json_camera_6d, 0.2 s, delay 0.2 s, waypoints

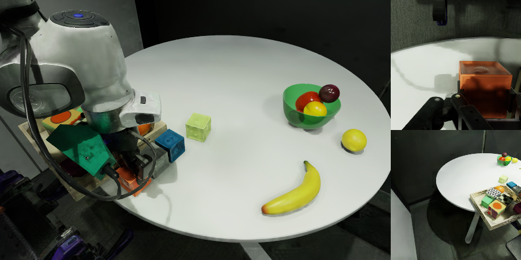R -142 100 558, 3 73 68, -79 -40 46, 49. Camera 492, -3 -73 -69
{"arm": {"position": [-0.142, 0.100, 0.558], "rotation": [-0.609, 0.556, -0.566, -0.792, -0.401, 0.460], "gripper": 0.049}}

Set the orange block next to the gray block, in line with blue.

{"arm": {"position": [-0.140, 0.098, 0.561], "rotation": [-0.619, 0.551, -0.559, -0.785, -0.410, 0.465], "gripper": 0.009}}
